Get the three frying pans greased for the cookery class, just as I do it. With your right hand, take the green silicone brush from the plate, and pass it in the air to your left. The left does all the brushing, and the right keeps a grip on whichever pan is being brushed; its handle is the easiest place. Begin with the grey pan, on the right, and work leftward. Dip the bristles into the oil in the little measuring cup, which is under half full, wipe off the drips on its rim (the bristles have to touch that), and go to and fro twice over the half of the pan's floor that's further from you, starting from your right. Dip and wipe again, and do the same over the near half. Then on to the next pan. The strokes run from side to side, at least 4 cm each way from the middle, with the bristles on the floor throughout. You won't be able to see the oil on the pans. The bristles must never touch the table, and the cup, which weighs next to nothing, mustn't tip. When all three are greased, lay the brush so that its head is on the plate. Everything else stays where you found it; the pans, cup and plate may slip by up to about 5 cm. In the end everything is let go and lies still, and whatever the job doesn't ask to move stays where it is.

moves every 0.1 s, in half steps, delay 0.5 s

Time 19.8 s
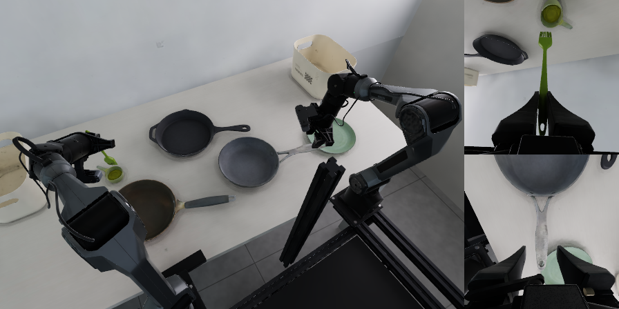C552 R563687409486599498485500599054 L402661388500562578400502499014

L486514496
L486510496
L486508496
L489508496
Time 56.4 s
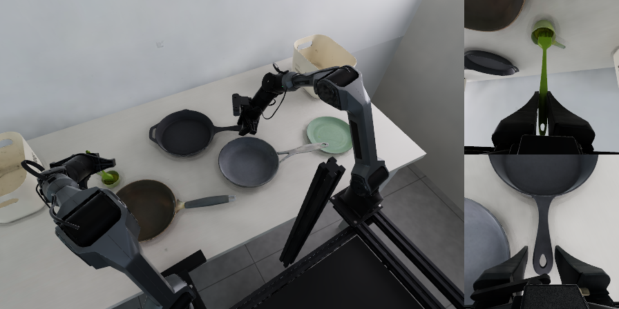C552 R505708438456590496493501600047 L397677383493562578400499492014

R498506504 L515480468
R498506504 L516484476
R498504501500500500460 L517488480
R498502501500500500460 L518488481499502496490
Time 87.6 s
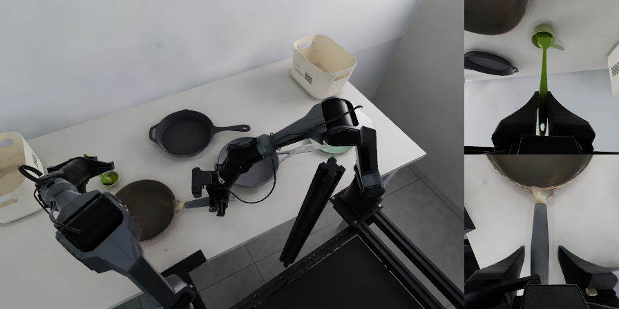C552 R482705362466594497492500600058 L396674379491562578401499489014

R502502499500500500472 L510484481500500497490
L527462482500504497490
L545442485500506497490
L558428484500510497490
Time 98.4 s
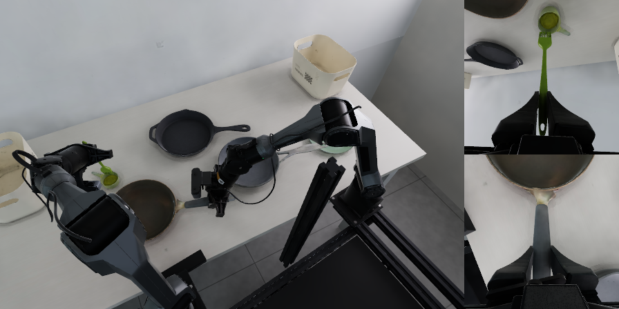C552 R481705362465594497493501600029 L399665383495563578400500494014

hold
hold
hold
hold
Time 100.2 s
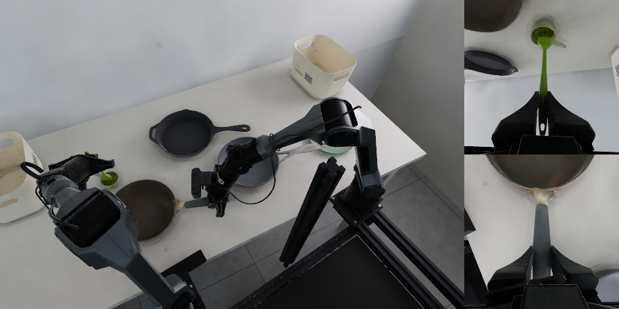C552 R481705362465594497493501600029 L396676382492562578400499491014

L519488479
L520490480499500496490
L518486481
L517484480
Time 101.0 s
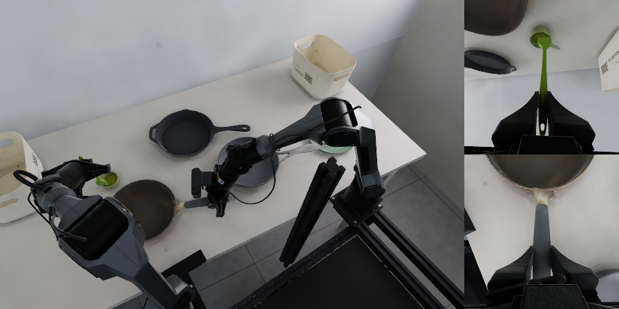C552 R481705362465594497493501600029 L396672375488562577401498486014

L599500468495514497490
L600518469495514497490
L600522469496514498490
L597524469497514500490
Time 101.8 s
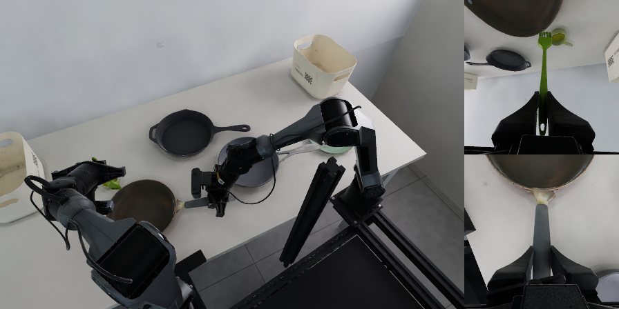C552 R481705362465594497493501600029 L417663364494563577400498494014

L589524471498518504490
L580522473498516504490
L565518478498514504490
L554514480498512504490
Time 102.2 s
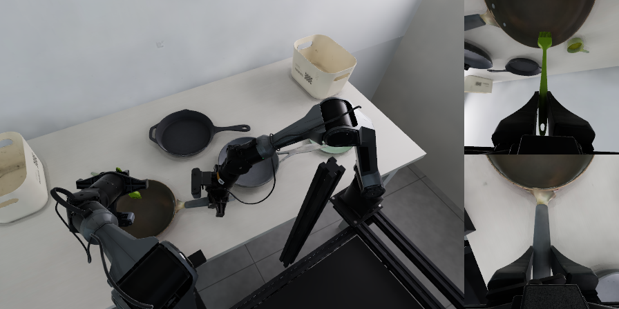C552 R481705362465594497493501600029 L430666360499564577400497501014

L535536486498508501490
L521558490
L512560492
L507554496
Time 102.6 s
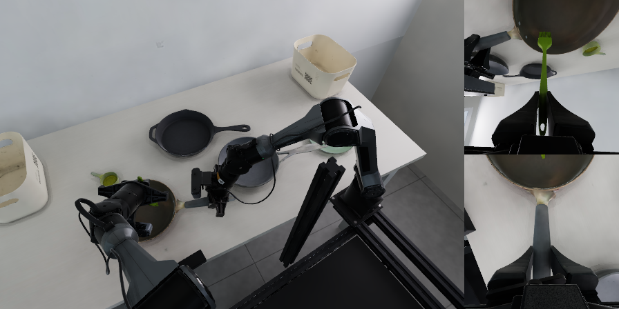C552 R481705362465594497493501600029 L442669356504564576401495510014

L481534482498490501490
L454520465498478501490
L452516460496474498490
L445510455497470500490
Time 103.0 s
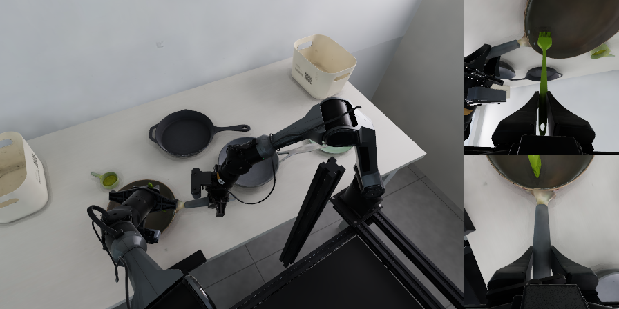C552 R481705362465594497493501600029 L446675355506564576401494512014

L441504453499468498490
L446504456499470498490
L445506455499472498490
L444506453499470498490
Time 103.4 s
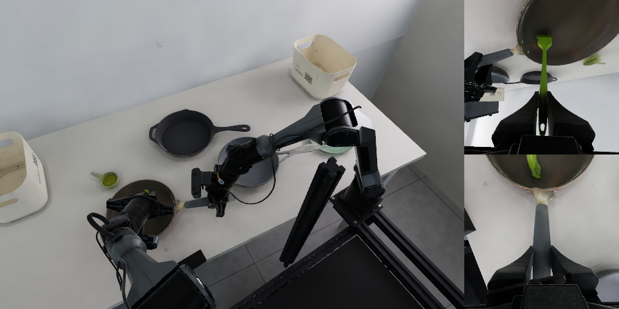C552 R481705362465594497493501600029 L439679351497565576400493502014

L448506458499472498490
L499506490499498498490
L545506519499518498490
L567506532499528498490
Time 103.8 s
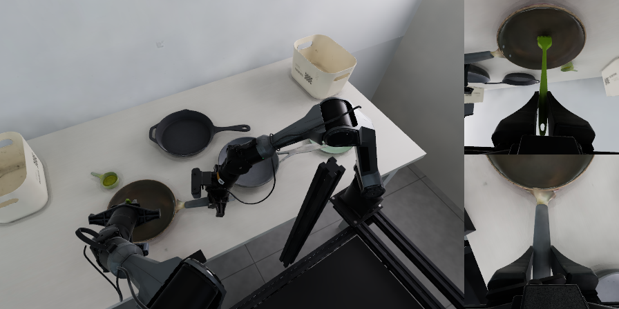C552 R481705362465594497493501600029 L427679344481565574402492481014

L577506537499534498490
L578506536499534498490
L580506537499536498490
L580506537499536498490
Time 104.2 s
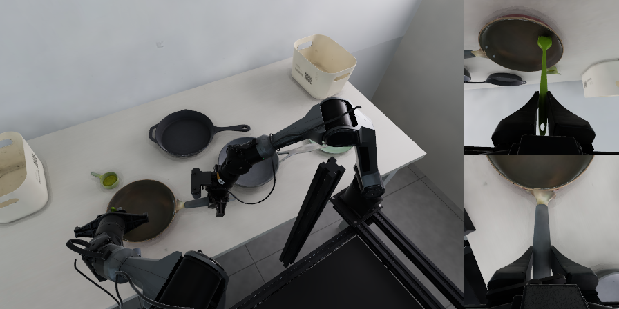C552 R481705362465594497493501600029 L424679342477565573403492476014

L582504540499538496490
L583504544499540496490
L572502541500534497490
L521502509500510497490
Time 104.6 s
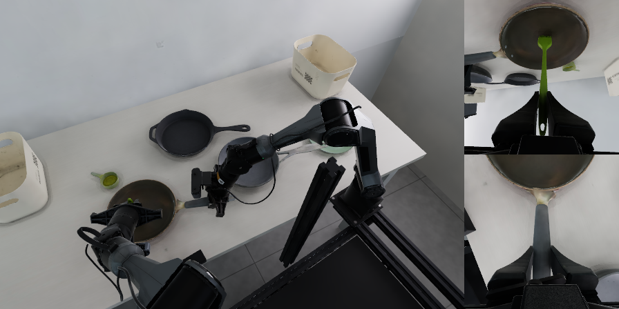C552 R481705362465594497493501600029 L437679349492565576400492497014

L473504478499486498490
L452504465497476500490
L451504458497474500490
L451506455499472498490
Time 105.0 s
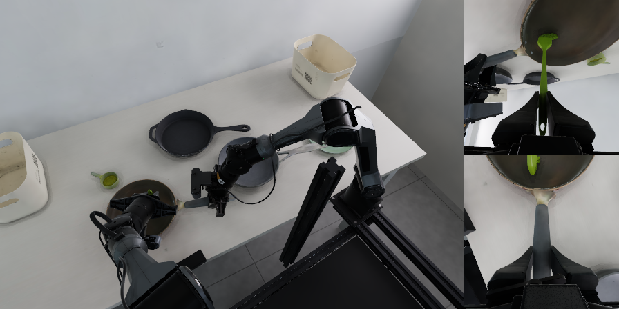C552 R481705362465594497493501600029 L447679355507565576401493515014

L447506454499470498490
L447506454499470498490
L441504453499468498490
L438504450500468497490
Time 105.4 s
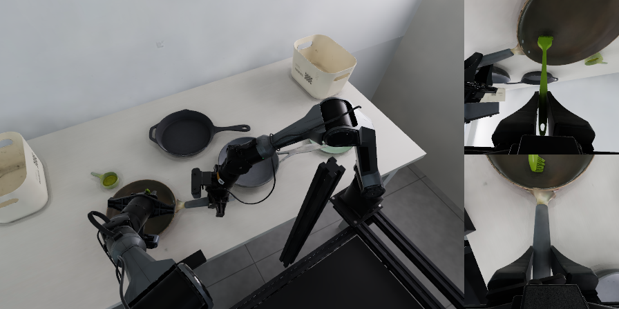C552 R481705362465594497493501600029 L440678352498565576400492504014

L445506455500470497490
L497504487500496497490
L547504520499520496490
L571506536499530496490
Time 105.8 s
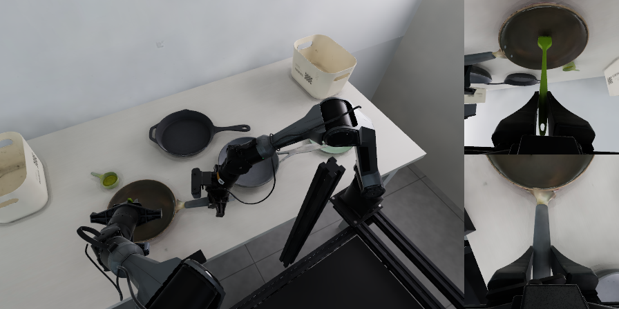C552 R481705362465594497493501600029 L429679345483565574402492485014

L582506540500536497490
L584504539500536497490
L584504539500536497490
L584504539499538496490
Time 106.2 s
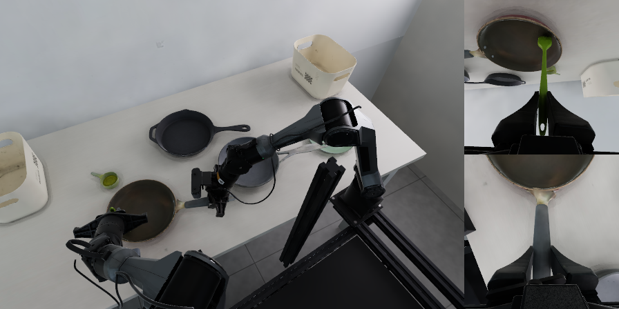C552 R481705362465594497493501600029 L423679341476565572403492475014

L583504542499538496490
L583504544499540496490
L576504540500536497490
L544496520500520497490
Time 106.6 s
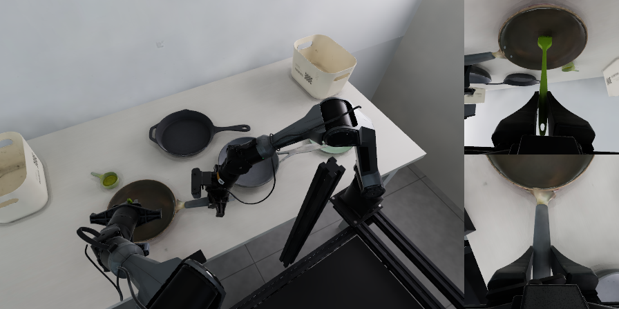C552 R481705362465594497493501600029 L435679348490565576400492494014

L517488504500506497490
L503450497
L505414496
L509428495
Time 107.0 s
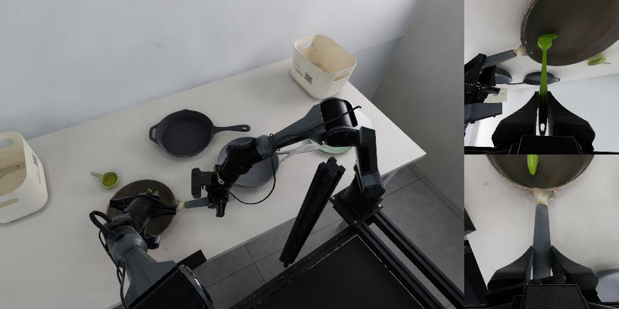C552 R481705362465594497493501600029 L448679356508565576402493516014

L512464492
L513494491
L512500492
L510500494
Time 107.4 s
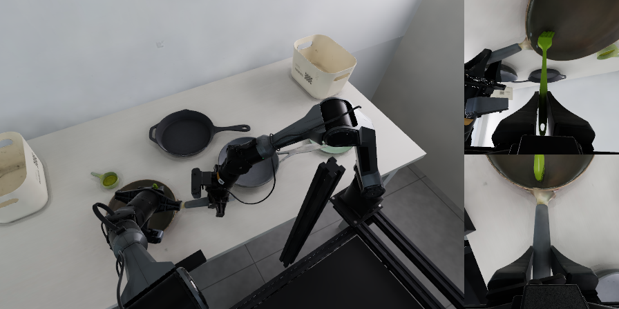C552 R481705362465594497493501600029 L447672357508564577402492516014

L512498495
L509500495
L506500498
hold
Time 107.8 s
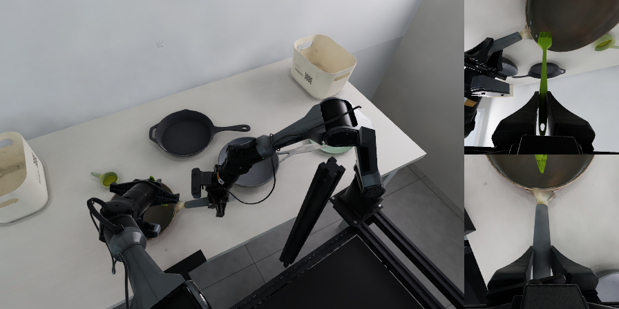C552 R481705362465594497493501600029 L448668357508564576402494516014

hold
hold
hold
R500500500500500500531
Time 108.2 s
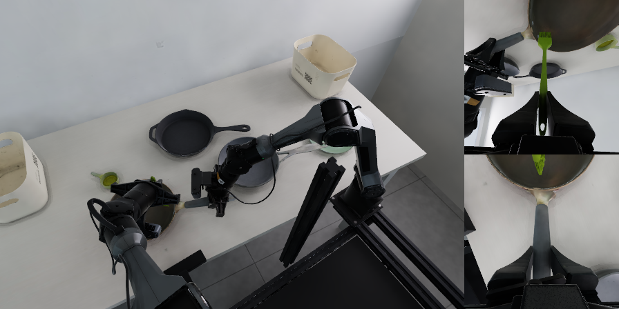C552 R481705362465594497493501600029 L449667356510565576402494517014

R500500500500500500531
R500500500500500500525
R498500504500500500506
R498500504
R498500504
hold
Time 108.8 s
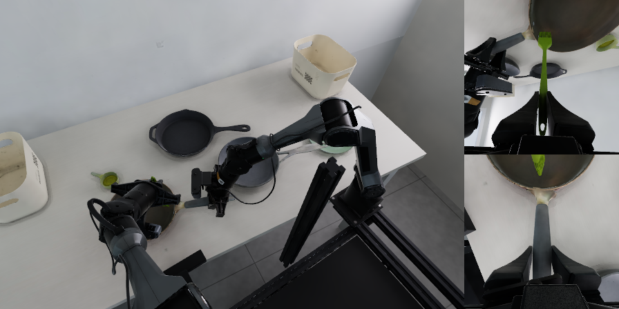C552 R482705361466594497492500600052 L449667356510565576402494517014

R508470503
R518442506
R525418508500500503500
R519432507
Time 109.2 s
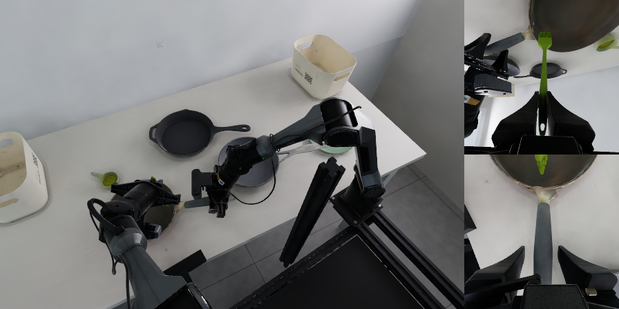C552 R482705361466594497491500600058 L449667356510565576402494517014

R525422523501490507500 L511454506504506505490
R533406538501482510500 L520408514508512506490
R534400545503474516482 L541402526515524508490
R528404545501472520482 L559424531519532510490
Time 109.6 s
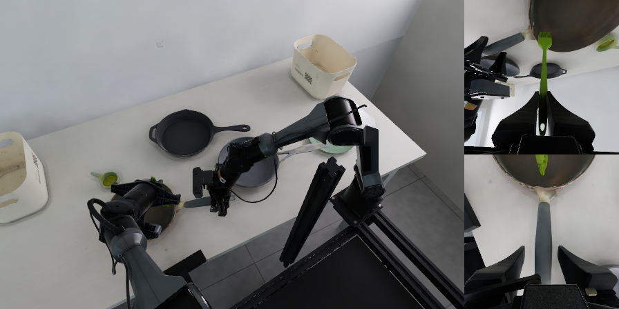C552 R484698361466594496490501600058 L449667356510565576402494517014

R527416540504470523490 L571448534522538513490
R527420537505470522500 L575454535525540513490
R527420535508470525500 L577452534529538515490
R529418530509470526500 L578452533530538514490
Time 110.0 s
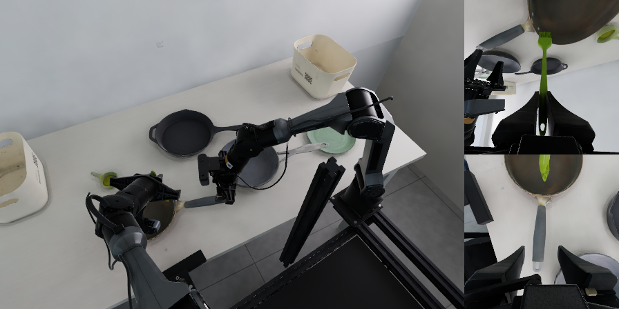C552 R488685365462592494482500598050 L451657358512562578403491522014

R530418529512470529500 L576452530530536514490
R531418526515470529500 L572450528532534512490
R534418524517470532500 L572452525532532512490
R534418521520470533500 L573454524532530512490
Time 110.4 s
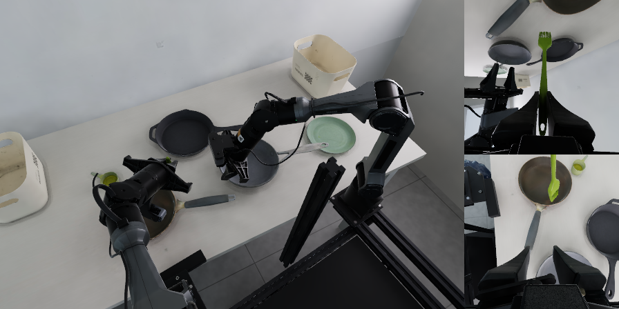C552 R492672371453587488466494594041 L464650363526554580411481542014

R534418518522470534500 L574456518530528511490
R532424515522474531500 L567460516529526509490
R523444509515482524500 L546470513522518507490
R521454506514486519500 L538474510518514506490
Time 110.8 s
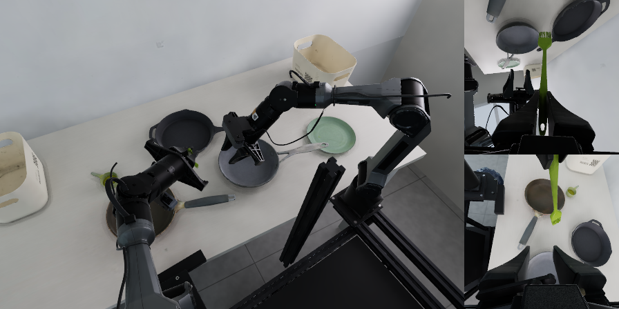C552 R496659376441580485452481586041 L477643366541543580424468556014

R520462504512488516500 L532478509515510505490
R517464504512490516500 L532480509515510505490
R515468503509492513500 L526482509514508504490
R513474502508494512500 L519484510511506504490
